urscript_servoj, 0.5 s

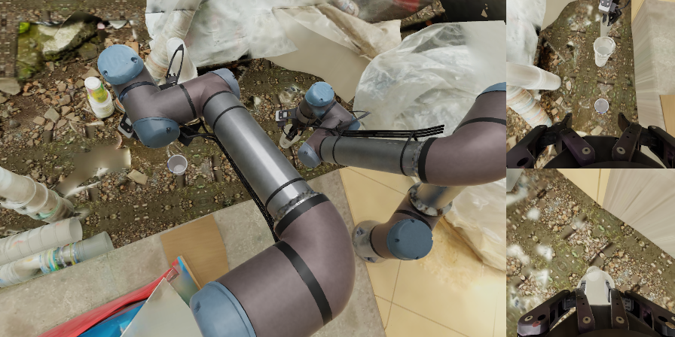R joints -61 -114 -123 -34 90 -8, 489 -75 128, 0 0 -100, -60 80 0, 39. L joints 101 -75 95 -109 -99 -81, 549 385 352, 3 -15 -99, -100 -3 -3, 87. Camera 173 378 1125, 21 -24 -95, -33 -93 16
servoj([-1.0701, -1.9814, -2.1480, -0.5956, 1.5684, -0.1346]) # right
rq_move(142) # right
servoj([1.7553, -1.3161, 1.6605, -1.9098, -1.7341, -1.4062]) # left
rq_move(2) # left

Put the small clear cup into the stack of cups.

servoj([-0.9728, -1.7321, -1.9163, -1.0755, 1.5718, -0.0384]) # right
rq_move(27) # right
rq_move(1) # left
